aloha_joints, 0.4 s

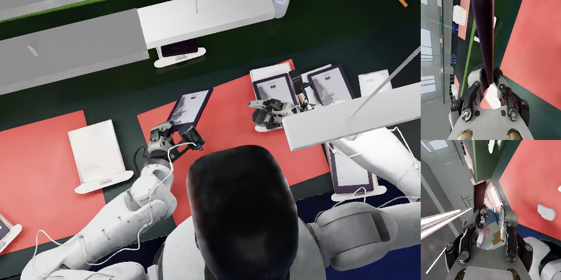R joints -92 -20 77 -118 62 18 23, 385 -166 200, 49 77 -40, -41 -20 -89, 40. L joints 63 -48 -33 -132 97 -2 -63, 398 80 196, 79 -28 -54, -61 -34 -72, 9. Camera 41 49 1586, 20 -5 -98, -26 -97 0
[1.095, -0.832, -0.576, -2.302, 1.697, -0.040, -1.104, 0.08, -1.607, -0.352, 1.342, -2.064, 1.087, 0.308, 0.402, 0.33]

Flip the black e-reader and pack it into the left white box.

[0.978, -0.931, -0.469, -2.220, 1.863, -0.181, -1.238, 0.00, -1.489, -0.533, 1.254, -2.099, 1.116, 0.417, 0.249, 0.33]
